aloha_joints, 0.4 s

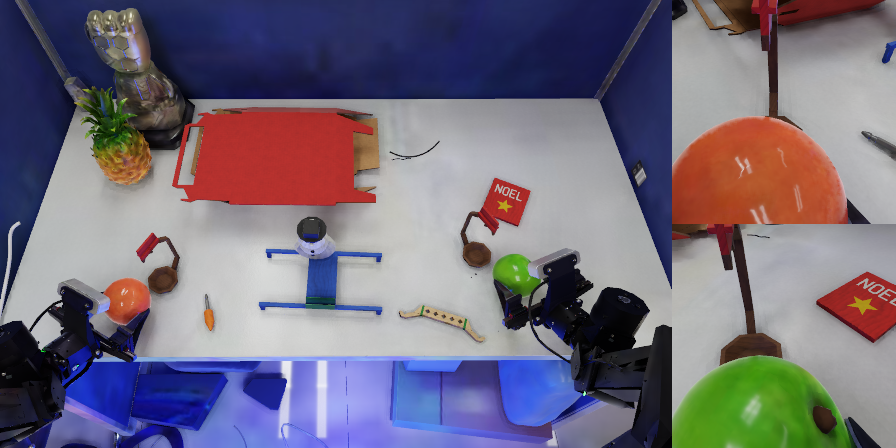R joints -26 96 22 45 -44 -19, 359 -346 54, 86 34 -38, 36 -93 -2, 76. L joints 26 95 24 38 53 29, 353 321 55, 79 -51 -35, -54 -84 1, 71. Camera 4 -4 846, 52 -4 -85, -7 -100 0
[0.451, 1.663, 0.423, 0.660, 0.927, 0.500, 0.79, -0.447, 1.670, 0.383, 0.789, -0.764, -0.329, 0.86]

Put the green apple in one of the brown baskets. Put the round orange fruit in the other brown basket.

[0.451, 1.662, 0.423, 0.660, 0.935, 0.500, 0.34, -0.449, 1.708, 0.415, 0.796, -0.870, -0.398, 0.41]
